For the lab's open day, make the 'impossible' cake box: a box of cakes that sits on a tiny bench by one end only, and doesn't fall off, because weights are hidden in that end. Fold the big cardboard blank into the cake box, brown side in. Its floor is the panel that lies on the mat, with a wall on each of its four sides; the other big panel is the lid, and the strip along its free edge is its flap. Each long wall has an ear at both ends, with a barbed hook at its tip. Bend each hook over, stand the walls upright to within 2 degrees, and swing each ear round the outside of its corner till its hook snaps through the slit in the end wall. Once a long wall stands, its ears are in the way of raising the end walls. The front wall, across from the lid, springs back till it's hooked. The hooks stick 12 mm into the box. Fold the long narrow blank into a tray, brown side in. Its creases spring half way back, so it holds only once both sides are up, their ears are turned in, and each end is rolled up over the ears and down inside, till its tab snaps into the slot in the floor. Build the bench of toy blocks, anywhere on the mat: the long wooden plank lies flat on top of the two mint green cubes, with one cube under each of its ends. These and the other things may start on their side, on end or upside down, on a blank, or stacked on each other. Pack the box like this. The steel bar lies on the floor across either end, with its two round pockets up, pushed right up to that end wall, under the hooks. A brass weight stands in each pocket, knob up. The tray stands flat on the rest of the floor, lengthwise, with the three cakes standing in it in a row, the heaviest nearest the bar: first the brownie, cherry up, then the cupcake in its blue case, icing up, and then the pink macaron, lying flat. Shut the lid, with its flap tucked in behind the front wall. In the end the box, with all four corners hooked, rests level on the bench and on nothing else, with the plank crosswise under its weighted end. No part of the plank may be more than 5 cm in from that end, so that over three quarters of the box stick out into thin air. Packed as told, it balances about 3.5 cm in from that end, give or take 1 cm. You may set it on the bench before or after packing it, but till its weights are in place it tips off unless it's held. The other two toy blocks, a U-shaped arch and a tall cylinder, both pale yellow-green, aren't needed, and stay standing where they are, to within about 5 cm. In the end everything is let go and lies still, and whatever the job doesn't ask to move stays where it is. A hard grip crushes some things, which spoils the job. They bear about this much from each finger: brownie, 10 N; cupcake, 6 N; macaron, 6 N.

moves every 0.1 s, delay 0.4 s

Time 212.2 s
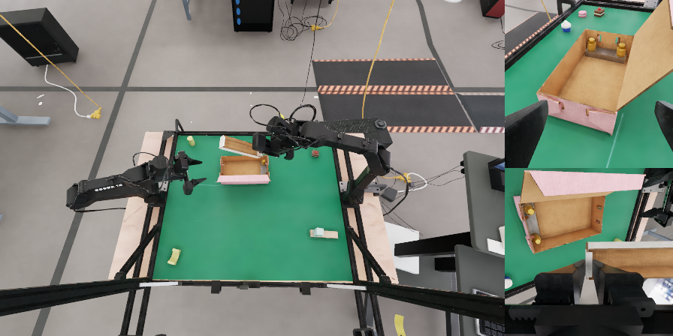C565 R505696362443580518418443493008 L443719351586542529532500405079

R501514504497500491493
R500515503498500492493
R500517502498500492493
R500518501497500492493
R500519500497500491493
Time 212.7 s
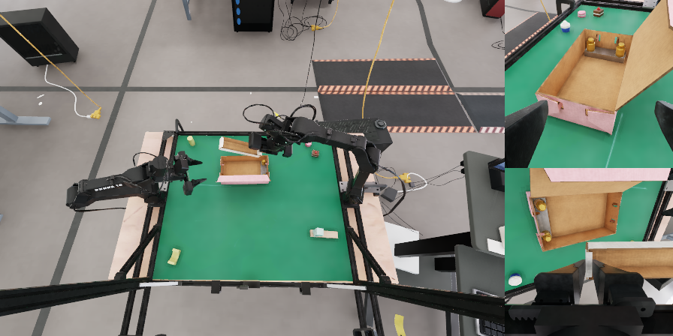C565 R505703366455588515411455496008 L443719351586541529532500405079

R500518500497500491493
R501518500497500492493
R501518500497500492493
R500518500498499492493
R500518500498499491493
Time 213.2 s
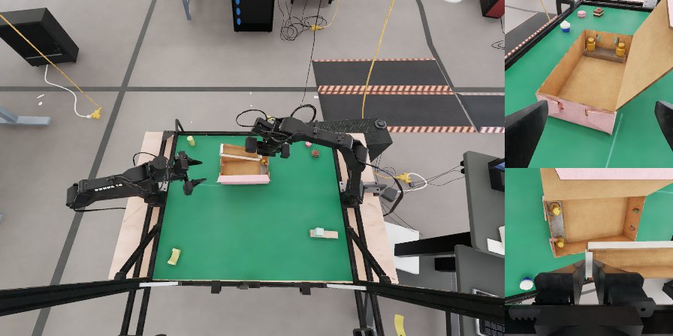C565 R505711367467594511406467498008 L443719351586541529532500405079

R500518499497500492493
R500518500497500492493
R500518500497500492493
R501518500497500491493
R500518500497500491493
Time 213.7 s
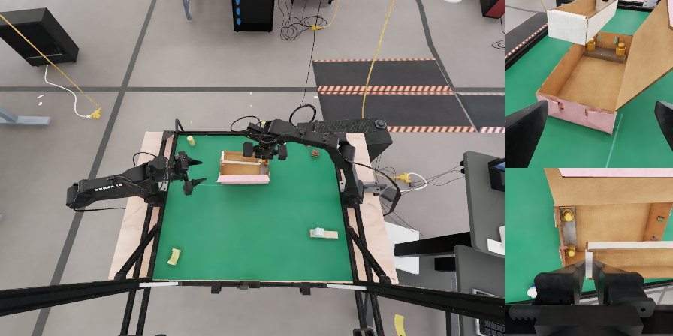C565 R506722366483598505401483499008 L443719351586541529532500405079

R500518500497500492493
R500510500499500496493
R500503500
hold
hold
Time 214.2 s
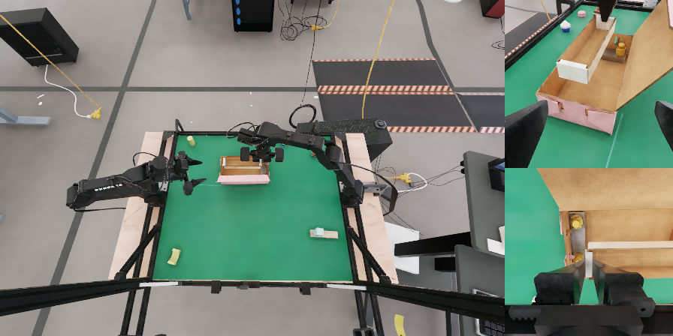C565 R506730366497600501400497499008 L443719351586541529532500405079

hold
R499508500500499500493
R498516500500498500493
R498523500
R499525500
R500525500
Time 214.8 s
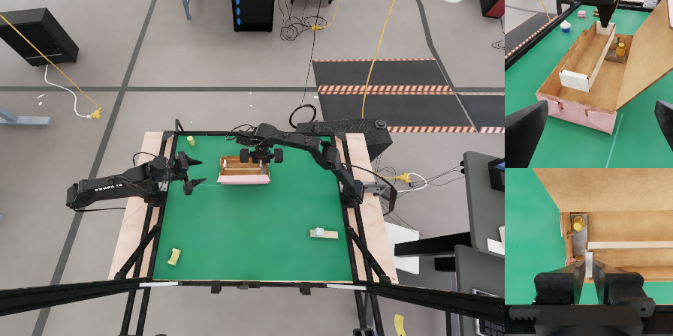C565 R506733366499600500400499499008 L443719351586541529532500405079

R500524500
R499519500
R499514500
R499511500
R500511501
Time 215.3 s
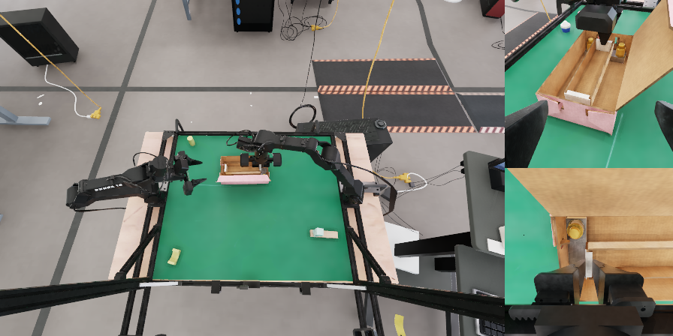C565 R506744366499600500400499498008 L443719351586541530532500405079

R500507501
R500502500
R500501500500500500514
R500501500500500500510
R500501500500500500507
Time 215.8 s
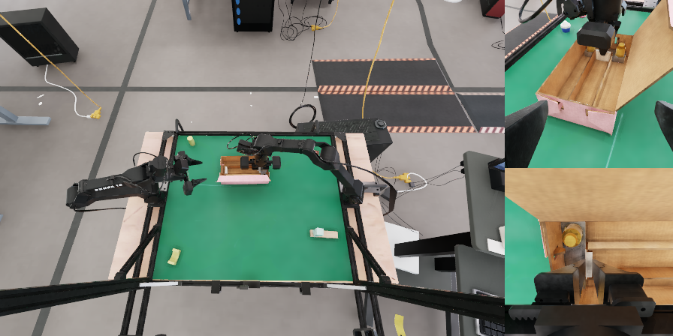C565 R505750366499600500400499498008 L443719351586541530532500405079

hold
hold
hold
hold
hold
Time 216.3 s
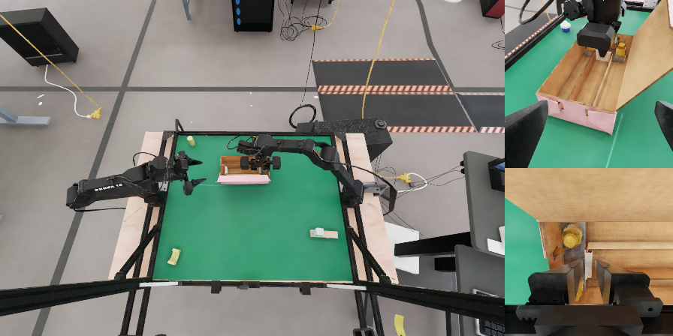C565 R505751366499600500400499498017 L443719351586541530532500405079

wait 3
R500487500
R501475500
R501455500501500503500
R501440500502500507500
R507445495503494508500
R514458492504488507500
R521475488506472503500
R525485486508459500500
R529494483510452499506
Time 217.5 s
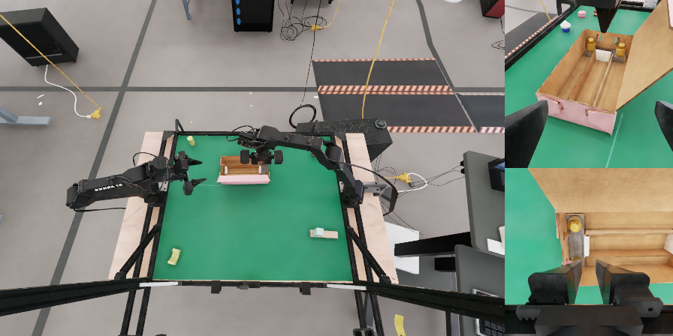C565 R506729366492600502400492496017 L443719351586541530532500405079

R531496482509452499506
R533497481509452499507
R533498481509452499500
R532498481509453500505
R532498480509452500500
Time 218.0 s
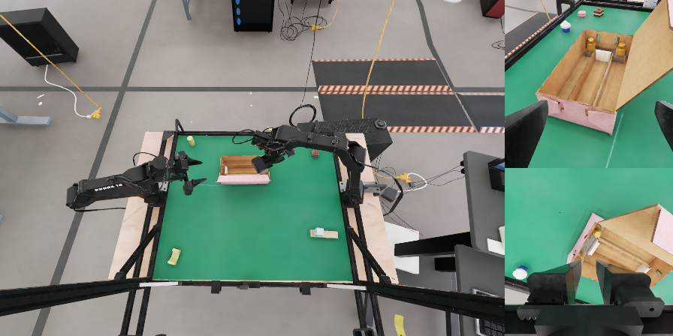C565 R519721358486599507425494434022 L443719351586541530532500405079

R531498479509452500505
R529499478509452499500
R528499476509453499505
R527499475508453500500
R527501474508452499505
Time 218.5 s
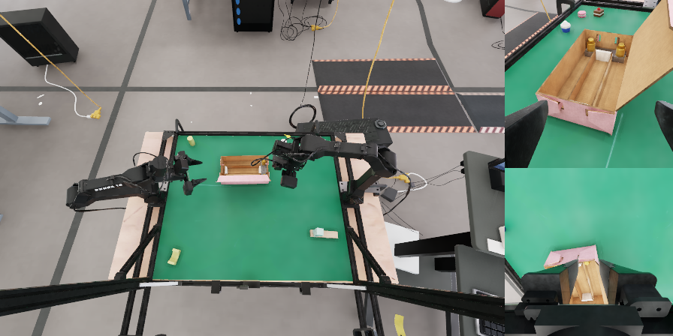C565 R533720349481598508491506401028 L443719351586541530532500405079

R526502473507452499500
R524503471506452498505
R523503471506453498500
R522503470506453498505
R521504469506453498500
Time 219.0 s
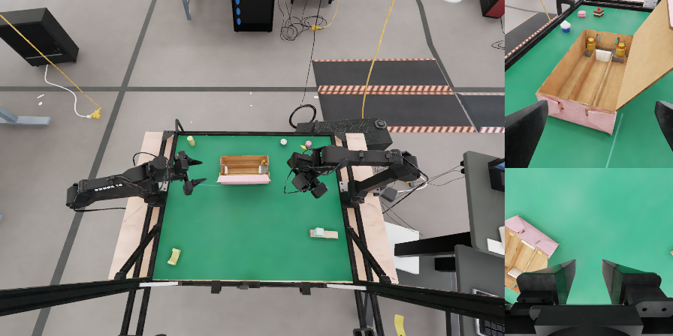C565 R548719335477597503573519435035 L443719351586541530532500405079

R520505468506452498506
R519506467506452498500
R518505466506452498505
R518506466506452498500
R518506467506453498505
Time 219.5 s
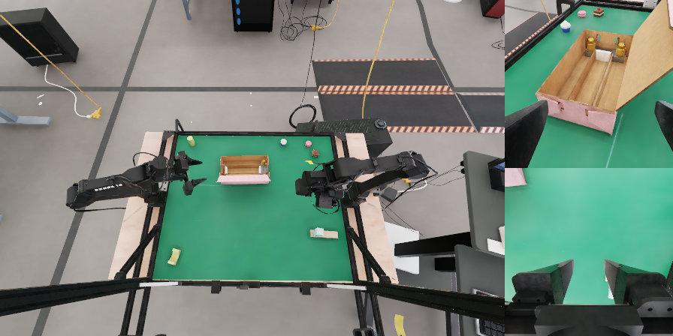C565 R558721321481598495598519504042 L443719351586541530532500405079

R518506467506453498500
R517506467506452498505
R517507468505452498500
R510515480505470497500
R505523491506488495500
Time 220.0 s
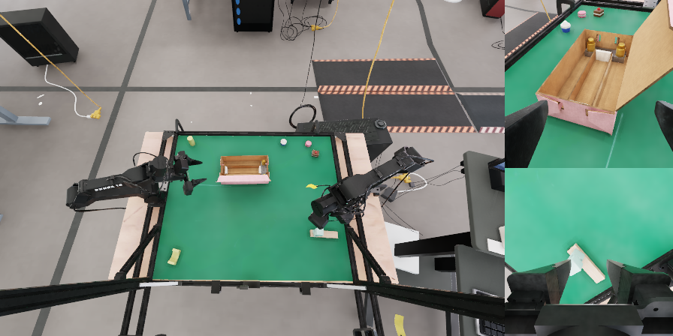C565 R567724304490599493563511577049 L443719351586541530532500405079

R501516498504499496500
R501505500
hold
hold
hold
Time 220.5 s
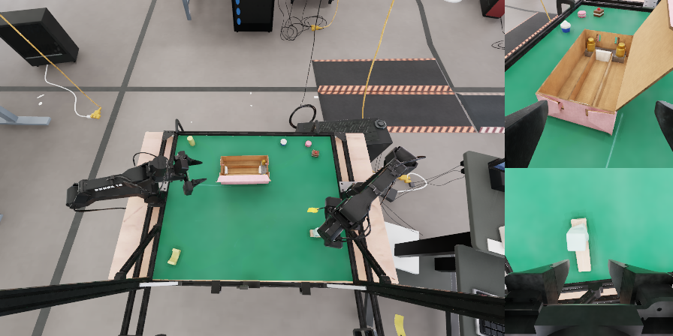C565 R572731293499600499515501599052 L443719351586541530532500405079

R494503511500496501500
R488506523500491501500
R482511537500486500500
R477514544500482500500
R483517533500487500500
R491518518500493500500
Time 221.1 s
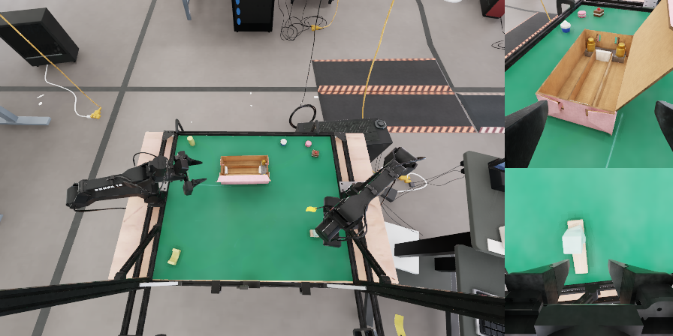C565 R570732298500600499510501599052 L443719351586541530532500405079

R497521506
R499523502
R500514500500499500465
R501505500500500500465
R501500500500500500477
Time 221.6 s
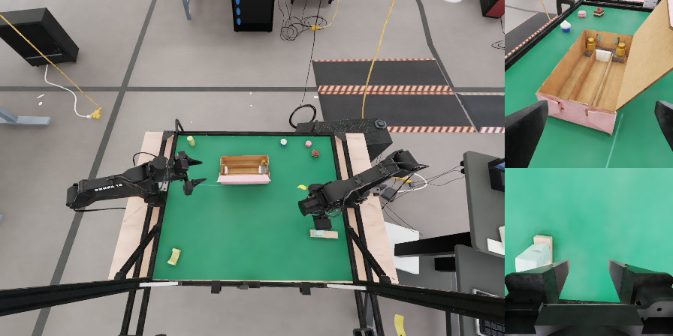C565 R564740311500600499493501600052 L443719351586541530532500405079

R501500500500500500495
hold
hold
hold
hold
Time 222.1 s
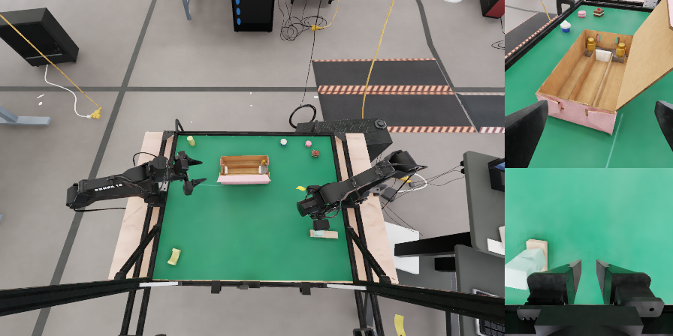C565 R563744311499600499492501600019 L443719351586541530532500405079

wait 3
R502497490500503500507
R504493481500506500507
R508488467500510500520
R510484458500512500516
R510486458500513499522
R508490464500512499514
R505501478500507500509
R502510489
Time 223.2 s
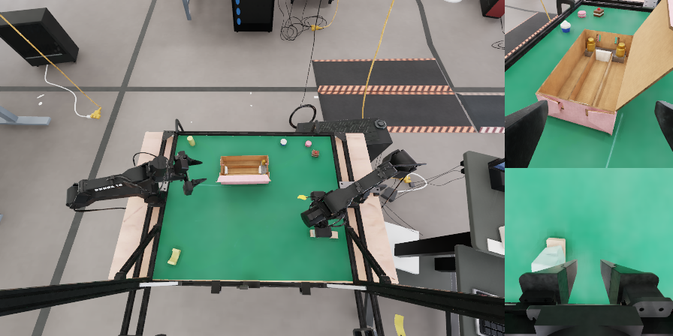C565 R566740299499600499504501600038 L443719351586541530532500405079

R500517497
R500519499
R500512500500500500465
R500504500500500500465
R500500499500500500476
